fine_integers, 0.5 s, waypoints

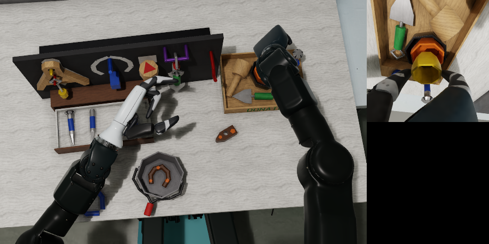R 651 -225 101, 7 -26 -96, 97 26 0, 45, tips -5 60 201, 1 119 199, -12 80 139, -35 88 135, -57 99 133. L 514 21 249, -6 -99 14, 99 -4 12, 72, tips -18 60 173, -8 181 171, 5 111 123, 28 117 119, 51 127 115. Camera 150 28 1231, 30 -2 -95, -6 -100 0
65066,-22473,10075,17745,23206,-2429,4495,-546,5961,20139,77,11891,19876,-1204,8030,13871,-3495,8836,13472,-5722,9929,13346,51374,2146,24872,11889,9897,-12263,7239,-1816,6018,17276,-846,18110,17149,487,11085,12322,2802,11692,11855,5122,12713,11494

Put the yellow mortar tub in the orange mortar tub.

65202,-22345,7827,17763,22936,-1978,0,-545,5945,20141,85,11955,19889,-1204,8029,13871,-3492,8839,13463,-5722,9929,13346,51383,2159,24853,11864,9907,-12257,7774,-1809,6074,17315,-840,18061,17161,487,11085,12321,2802,11692,11855,5122,12713,11493
